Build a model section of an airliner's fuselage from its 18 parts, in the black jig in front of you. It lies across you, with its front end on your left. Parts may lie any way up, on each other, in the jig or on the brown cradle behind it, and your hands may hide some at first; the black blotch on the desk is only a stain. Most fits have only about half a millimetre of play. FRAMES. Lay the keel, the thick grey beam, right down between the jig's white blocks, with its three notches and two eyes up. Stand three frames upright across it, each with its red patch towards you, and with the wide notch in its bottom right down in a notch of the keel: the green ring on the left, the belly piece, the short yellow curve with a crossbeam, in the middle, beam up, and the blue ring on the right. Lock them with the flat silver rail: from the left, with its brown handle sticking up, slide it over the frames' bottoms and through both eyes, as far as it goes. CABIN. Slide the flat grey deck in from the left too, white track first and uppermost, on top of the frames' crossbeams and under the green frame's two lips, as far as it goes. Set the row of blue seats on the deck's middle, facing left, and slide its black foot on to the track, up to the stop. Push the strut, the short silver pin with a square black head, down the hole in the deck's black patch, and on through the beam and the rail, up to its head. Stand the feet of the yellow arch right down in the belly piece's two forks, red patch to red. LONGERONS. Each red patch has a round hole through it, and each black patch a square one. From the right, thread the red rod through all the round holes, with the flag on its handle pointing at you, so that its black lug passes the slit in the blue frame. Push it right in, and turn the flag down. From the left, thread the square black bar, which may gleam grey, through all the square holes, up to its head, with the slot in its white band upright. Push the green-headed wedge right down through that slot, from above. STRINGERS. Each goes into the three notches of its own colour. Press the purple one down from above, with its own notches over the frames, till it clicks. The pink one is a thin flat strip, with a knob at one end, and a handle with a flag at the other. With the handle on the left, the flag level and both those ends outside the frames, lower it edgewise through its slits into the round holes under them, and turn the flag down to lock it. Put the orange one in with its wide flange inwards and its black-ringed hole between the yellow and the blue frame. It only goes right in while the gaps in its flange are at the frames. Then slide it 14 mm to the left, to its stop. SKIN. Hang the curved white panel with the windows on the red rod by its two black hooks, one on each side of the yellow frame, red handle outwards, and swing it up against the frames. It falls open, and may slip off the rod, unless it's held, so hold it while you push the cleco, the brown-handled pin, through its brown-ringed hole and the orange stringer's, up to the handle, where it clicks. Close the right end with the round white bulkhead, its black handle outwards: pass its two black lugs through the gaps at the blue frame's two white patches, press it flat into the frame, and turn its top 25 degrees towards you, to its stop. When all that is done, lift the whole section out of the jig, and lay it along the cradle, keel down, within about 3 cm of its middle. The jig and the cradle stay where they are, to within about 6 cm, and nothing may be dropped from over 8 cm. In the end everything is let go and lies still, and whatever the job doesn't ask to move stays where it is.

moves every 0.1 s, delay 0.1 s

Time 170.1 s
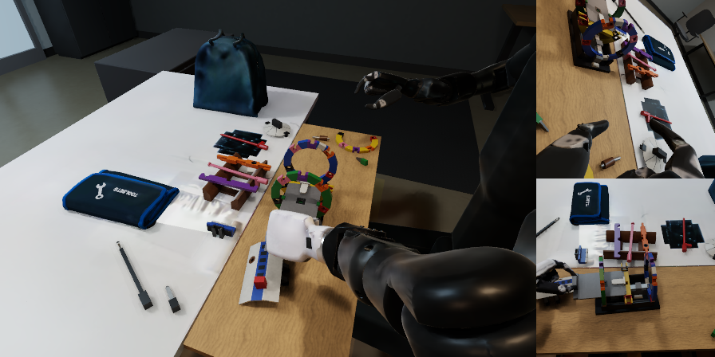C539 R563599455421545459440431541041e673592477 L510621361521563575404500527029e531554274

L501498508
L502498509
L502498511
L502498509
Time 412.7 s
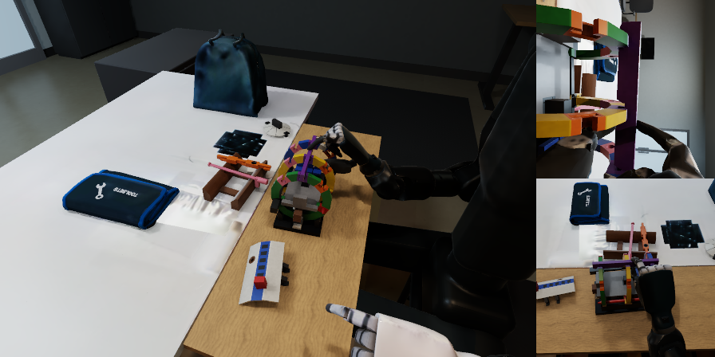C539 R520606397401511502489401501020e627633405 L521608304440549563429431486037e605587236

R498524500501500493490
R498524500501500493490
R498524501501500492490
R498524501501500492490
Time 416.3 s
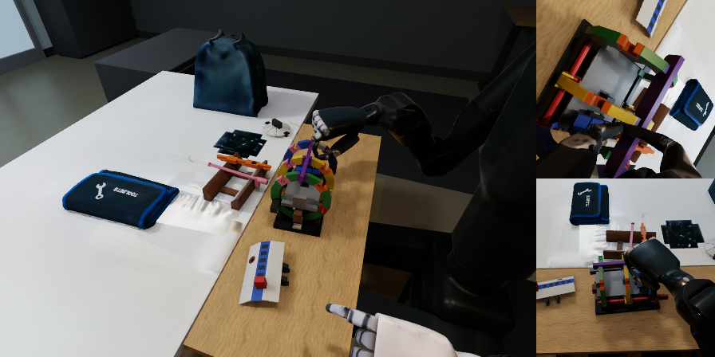C539 R522605394446583487424445466000e605624425 L521608304440549563429431486037e605587236

R485479499507492486500
R484479500507493486500
R487490501506495490500e467465525
R490499501505496494500e481474526
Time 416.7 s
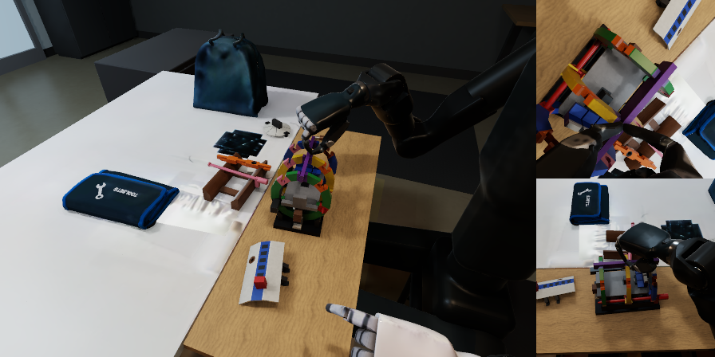C539 R518601392465593487419463455000e591613431 L521608304440549563429431486037e605587236

R495505504505498496500
R497506504503500498500
R499506502e500494514
R500509501e502495516
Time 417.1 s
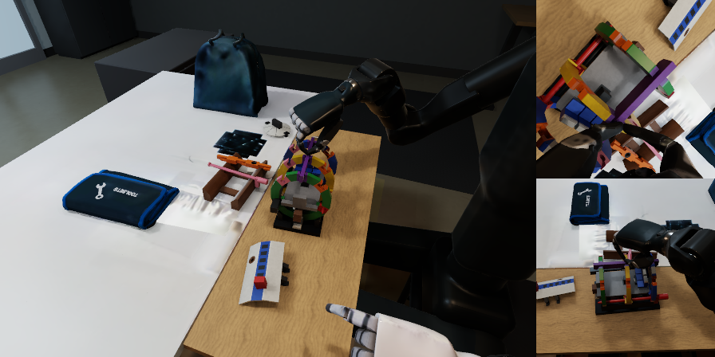C539 R517603392468594489419466452000e588609436 L521608304440549563429431486037e605587236

R501511505
R501510504
R501512503
R502513503
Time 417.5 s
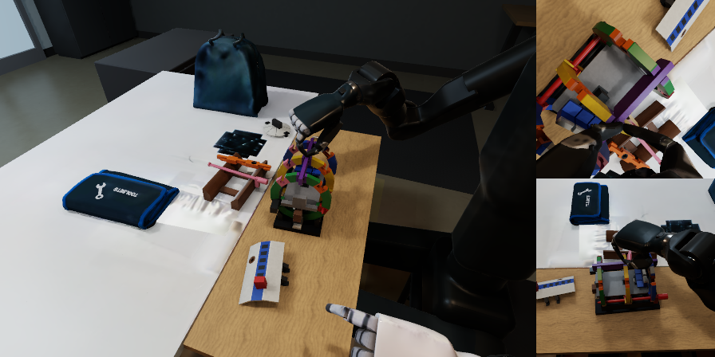C539 R517603392466593489420465452000e588608440 L521608304440549563429431486037e605587236

R502512504502501497500e502498508
R502512504502501496500e502497508
R502512505502501496500
R502512505502501496500
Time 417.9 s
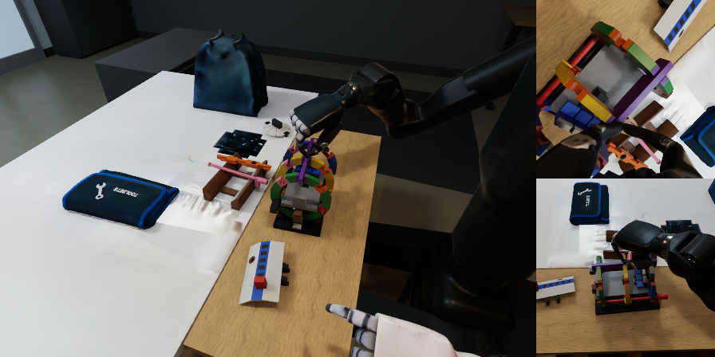C539 R517603392465593489420464452000e589607441 L521608304440549563429431486037e605587236

R502512504502501496500
R502512504502501496500
R502512504502501496500
R502512504502501496500
R503514505502501497500
R504517505503501497500
R505519506503501497500
R506520507503502497500
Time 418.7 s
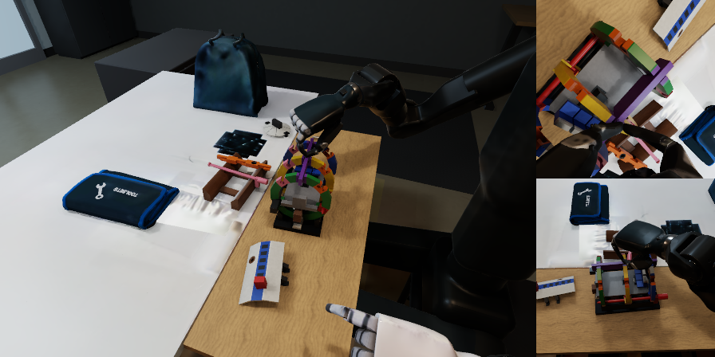C539 R517603392463592489421462452000e589608441 L521608304440549563429431486037e605587236

R506522507503502497500
R507525507503502496500
R507524507503501494500
R507524506503501493500
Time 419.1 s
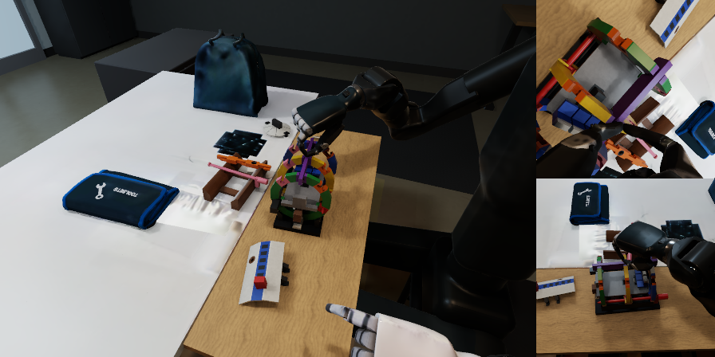C539 R517603393459591489422459453000e591609441 L521608304440549563429431486037e605587236

R506524506503501493500
R506524506503501493500
R506524506503501492500
R506524506503501492500
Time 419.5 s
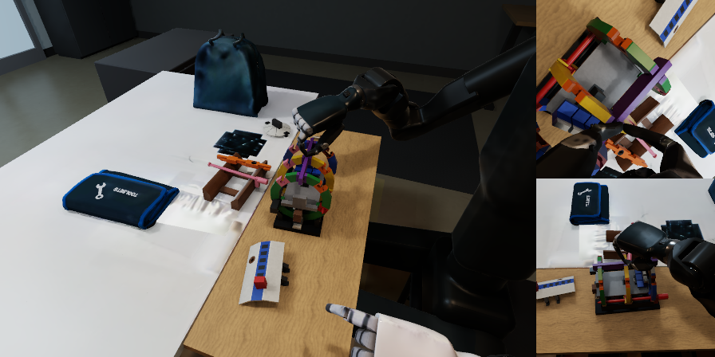C539 R517603393459590489422459453000e590609441 L521608304440549563429431486037e605587236

R506524506504501492500
R506524506504501492500
R505512506503501492500
R504499505503501492500
R499486505505499494525
R494474504506497498525
R484481509511494503517
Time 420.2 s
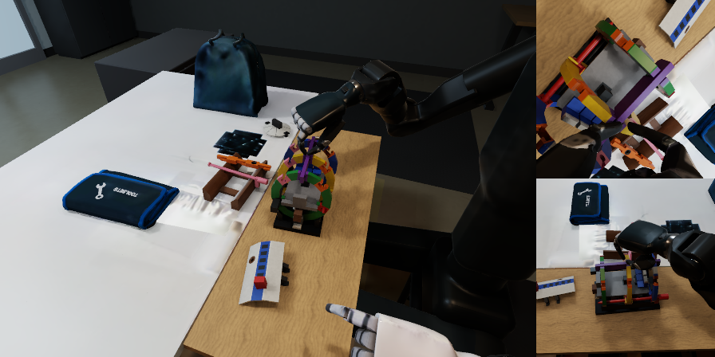C539 R518601394467594493419468450019e587604443 L521608304440549563429431486037e605587236

R477493513515492506500e486469521
R476508516517491504500e491472523
R476513519518491503500
R476516519517491504500
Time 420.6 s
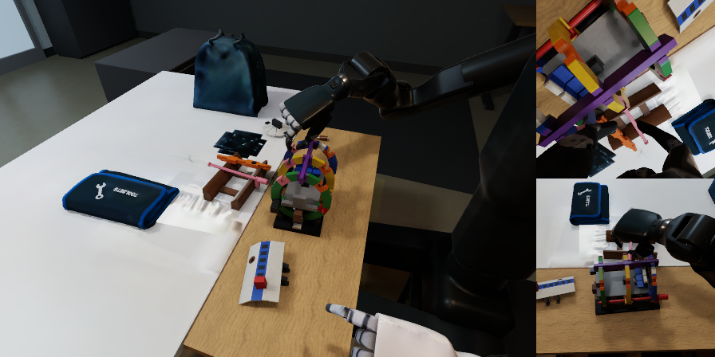C539 R510602397461592504428473436020e583597448 L521608304440549563429431486037e605587236

R477519518517491504500
R478524518517491503500
R478526517517491503500e492475512
R486516512511495502500e493476512
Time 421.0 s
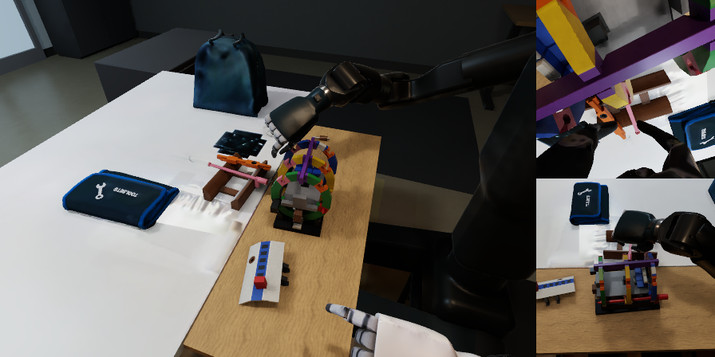C539 R501612402454587518441485421020e581591452 L521608304440549563429431486037e605587236

R486516515512496503500
R482519515513494504500
R487521511511495501500e493484502
R488524510510495501500e492483500
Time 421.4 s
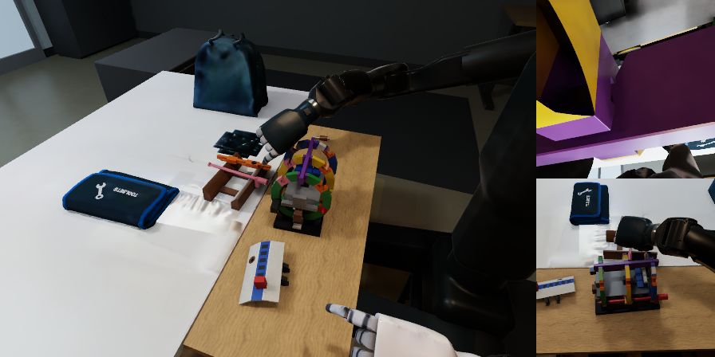C539 R495619408449582527446494416020e579585453 L521608304440549563429431486037e605587236

R487528512513493502500
R489529514512495501500
R493529511509496499500
R496529505507496498500e492492492
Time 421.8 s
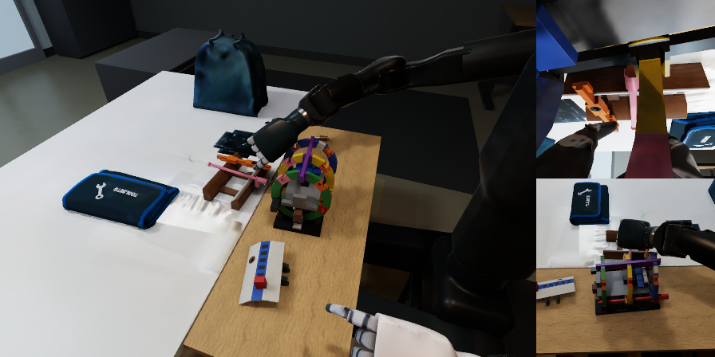C539 R488624411441575532453501412020e576581452 L521608304440549563429431486038e605587236

R498530506506497497500e492491493
R500526507507498497500
R502521505505498497500
R502519504503499497500
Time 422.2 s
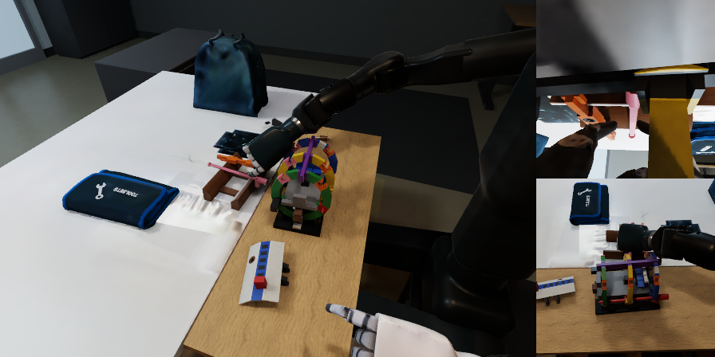C539 R486630413441573534455504411020e574578450 L521608304440549563429431486038e605587236

R502518504503499497500e496496495
R502517504503499497500e495495495
R500514506504500498500
R499513504
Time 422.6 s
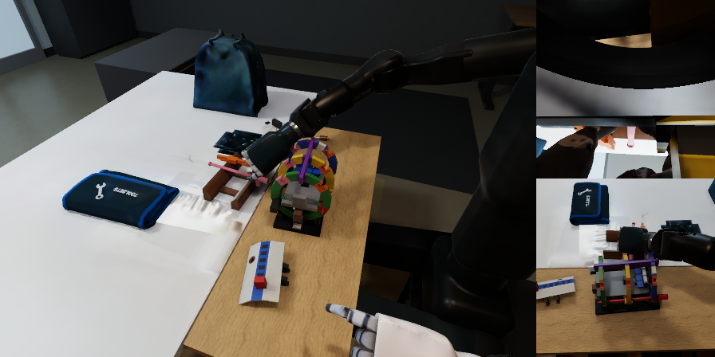C539 R485634414442574534455506411020e572578448 L521608304440549563429431486038e605587236

R500513502
R502512501
R504510501e498497498
R505509501e498497499
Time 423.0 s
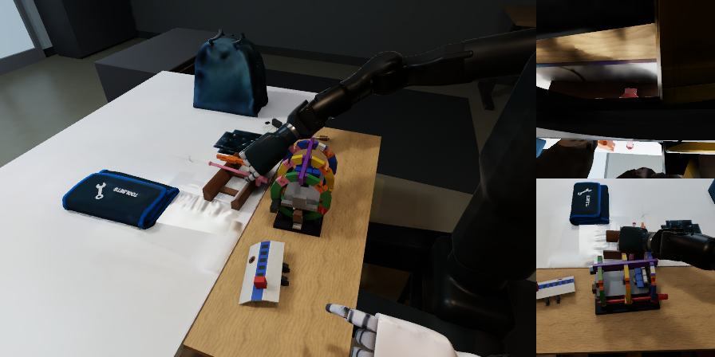C539 R484635415441573534455505411020e572577447 L521608304440549563429431486038e605587236

R505509502503499498500
R505509501
R505509501
R505509501
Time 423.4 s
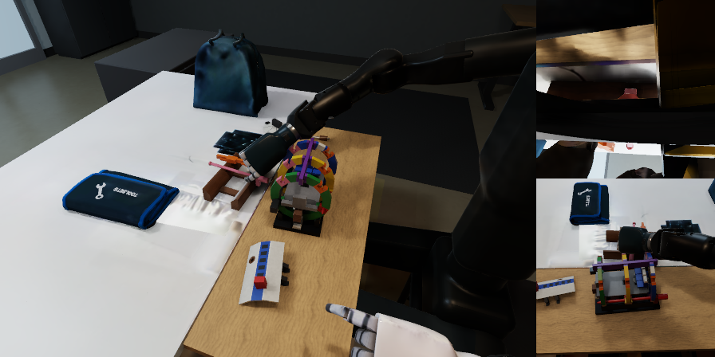C539 R484635415441573535455506411021e571576446 L521608304440549563429431486038e605587236

R505509501
R503507501501499499500
R501505500
R500504501501499500500
R499503500
R498501500501498501500
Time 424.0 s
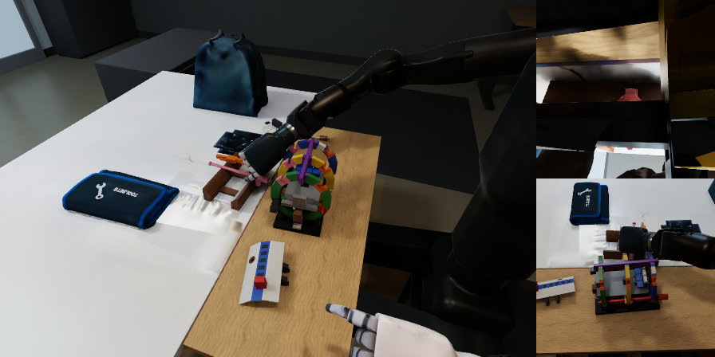C539 R483635415441573534455506411021e571576446 L521608304440549563429431486038e605587236

R497500500e496493497
R496498500500499501500e495492496
R494496500501499502500
R494495499
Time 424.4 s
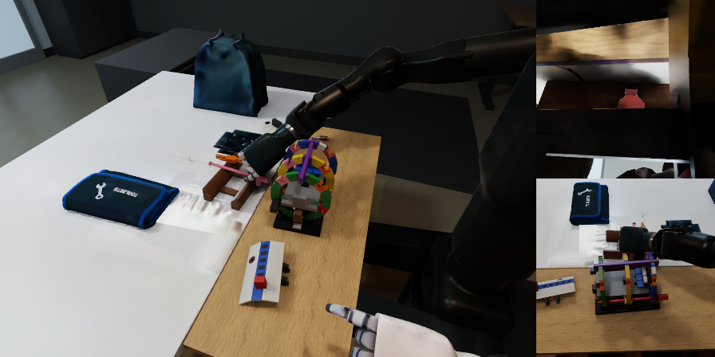C539 R482636415440573533457505410021e570575445 L521608304440549563429431486038e605587236

R495499500
R496502501
R498503501
R498504500
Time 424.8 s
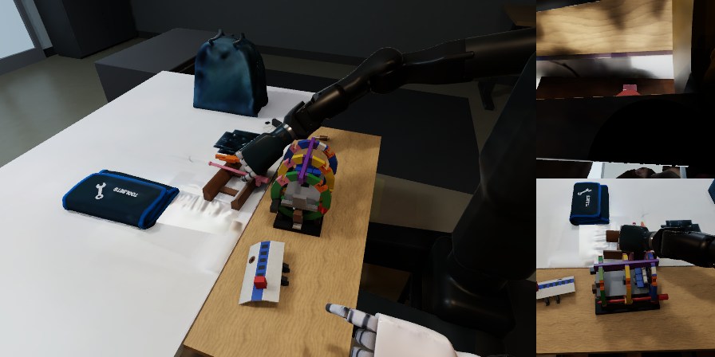C539 R481635416439572533457504410021e570575444 L521608304440549563429431486038e605587236

R497504500
R498503500
R500502500e498496497
Re498495499
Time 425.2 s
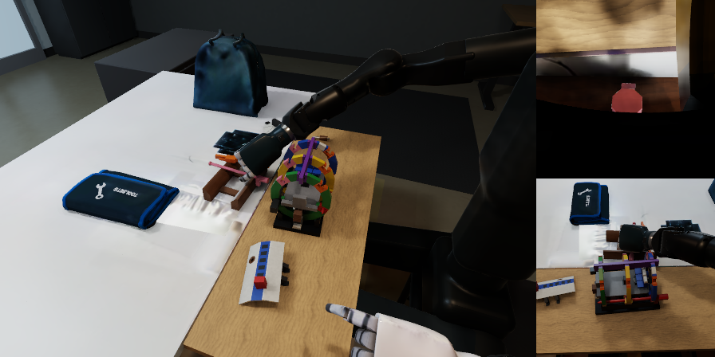C539 R480636416438572533457504410021e569576443 L521608304440549563429431486038e605587236

hold
hold
hold
hold
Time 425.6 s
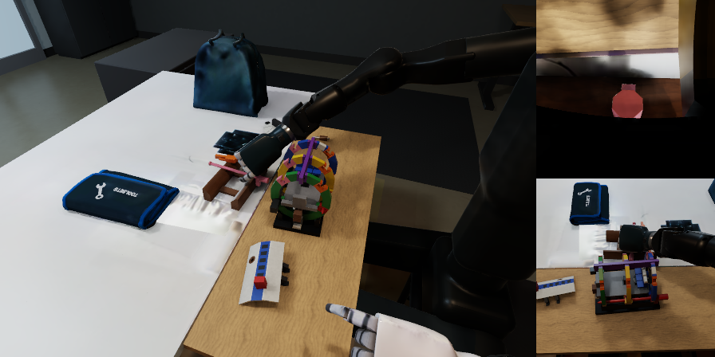C539 R480636416438571533457504410021e569575442 L521608304440549563429431486038e605587236

hold
hold
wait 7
R505488497501499500500
R510475495
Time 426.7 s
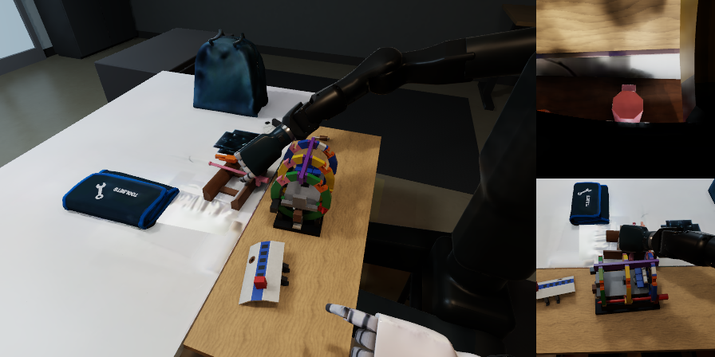C539 R480636416439572533457505410021e569574443 L521608304440549563429431486038e605587236

R515470497494500499500
R515469506488502498500
R515476515485504497500
R516483518483505496500
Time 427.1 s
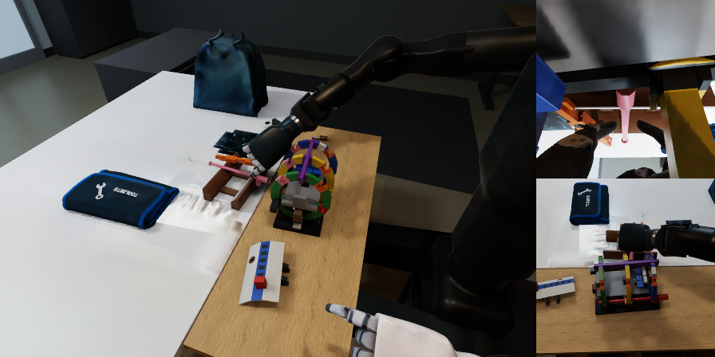C539 R488628414443579524457496410021e573570453 L521608304440549563429431486038e605587236

R517487517481505496500
R520491517481505496500
R521491518481506496500e522498527
R521491517481506495500e522498526
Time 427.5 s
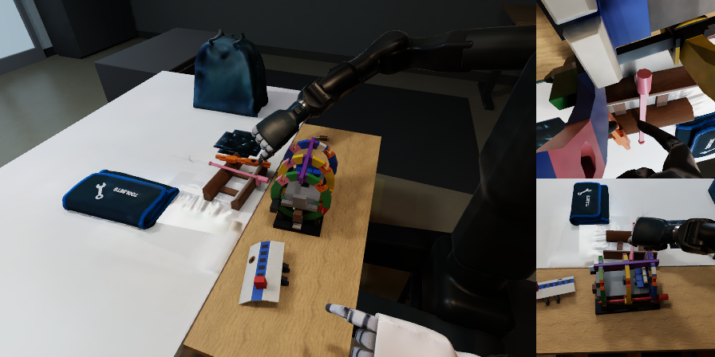C539 R495624418450587504450475417021e580570463 L521608304440549563429431486038e605587236

R520491519482506496500
R521491518482506497500
R523492518481507497500
R523492518481508497500
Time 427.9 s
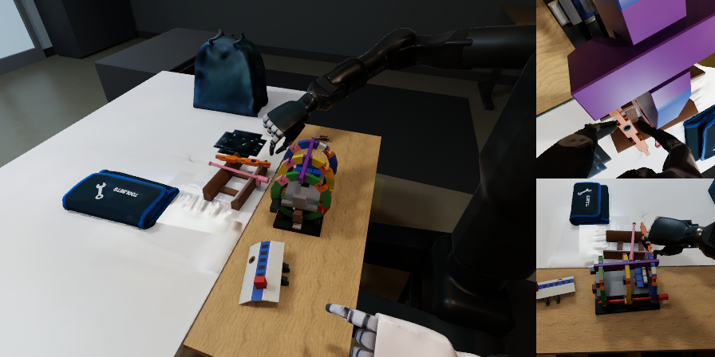C539 R503620423455588486442459429021e589571472 L521608304440549563429431486038e605587236

R524492518482508497500
R525491518482508498500e531503521
R525491518481509499500
R525492521483510498500
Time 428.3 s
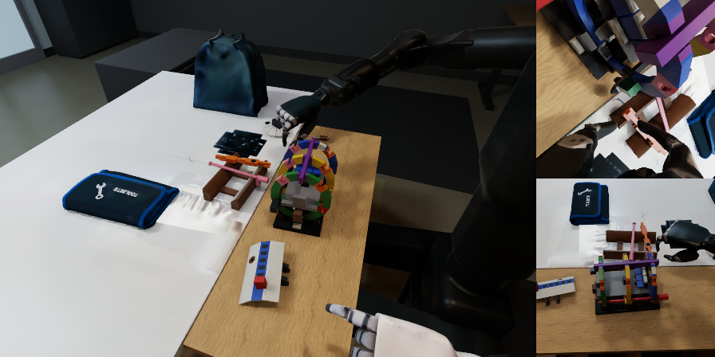C539 R512617427456583467434445449021e600574479 L521608304440549563429431486038e605587236

R527493520483510498500
R528490520483511500500
R529491520483511500500
R531492521483511499500
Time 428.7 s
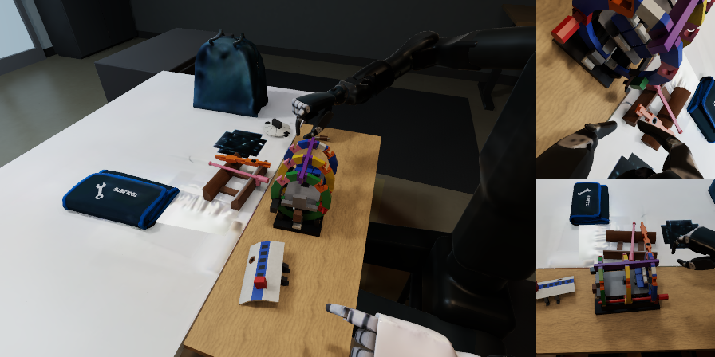C539 R522613432452574453428436472021e613576485 L521608304440549563429431486038e605587236

R532491522484513500500
R534491522484514501500
R536491521485513501500
R536492521487513501500
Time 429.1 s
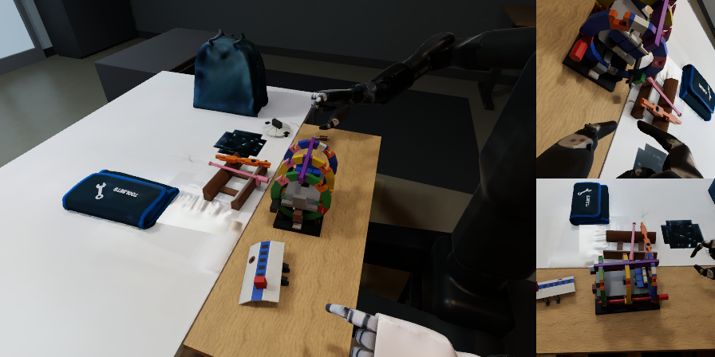C539 R534608439443561445427432500021e627577489 L521608304440549563429431486038e605587236

R526495517492509501500
R526494516494509501500
R529490518492511502500
R530490517493511502500
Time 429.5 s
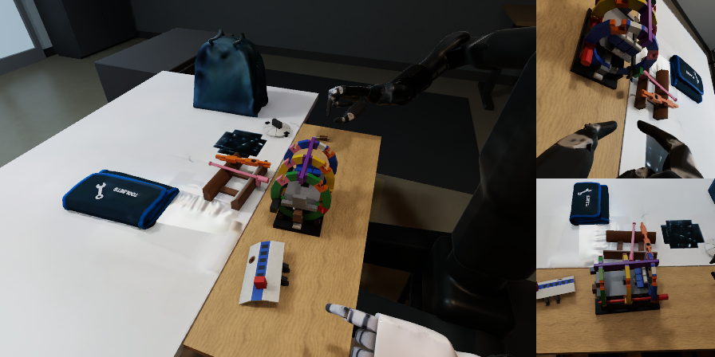C539 R542606444435554446429431516021e638577490 L521608304440549563429431486038e605587236

R531493517495511501500
R529491516496510502500e533494500
R526492515497508502500e530494499
R522495513498507501500
